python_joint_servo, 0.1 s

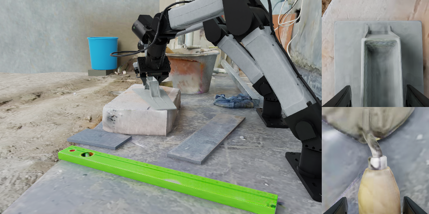R joints -28 139 124 -59 9 -34, 460 -478 49, 16 -25 -95, 6 -96 27, 50. L joints -37 128 114 -41 20 26, 421 -176 125, 22 -59 -78, -93 -37 1, 48. Camera 247 797 305, 14 -95 -27, -99 -14 0
right.servo_j([-0.496, 2.423, 2.157, -1.037, 0.151, -0.594])
right.gripper.move(0.050)
left.servo_j([-0.639, 2.238, 1.981, -0.722, 0.349, 0.445])
left.gripper.move(0.048)

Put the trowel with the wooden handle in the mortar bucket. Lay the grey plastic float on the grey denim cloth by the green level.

right.servo_j([-0.497, 2.420, 2.154, -1.035, 0.150, -0.596])
right.gripper.move(0.008)
left.servo_j([-0.640, 2.236, 1.978, -0.721, 0.348, 0.446])
left.gripper.move(0.005)
